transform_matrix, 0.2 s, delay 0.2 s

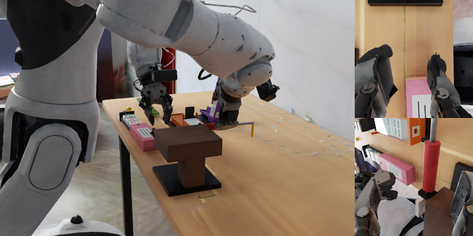R 349 -211 152, 12 70 -70, -2 -71 -71, 82. L 227 -67 103, -1 -70 -71, -100 2 0, 35. Camera -75 -1043 442, 33 89 -31, 94 -34 0
right matrix: 0.993 -0.019 0.116 0.349 -0.095 -0.705 0.703 -0.211 0.068 -0.709 -0.702 0.152; gripper: 0.082
left matrix: -0.020 -1.000 -0.013 0.227 -0.714 0.023 -0.700 -0.067 0.700 -0.005 -0.714 0.103; gripper: 0.035

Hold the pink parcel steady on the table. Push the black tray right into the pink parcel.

right matrix: 0.990 0.094 0.103 0.336 -0.006 -0.706 0.708 -0.176 0.139 -0.702 -0.698 0.175
left matrix: -0.019 -1.000 -0.006 0.224 -0.749 0.018 -0.663 -0.021 0.663 -0.008 -0.749 0.101; gripper: 0.036
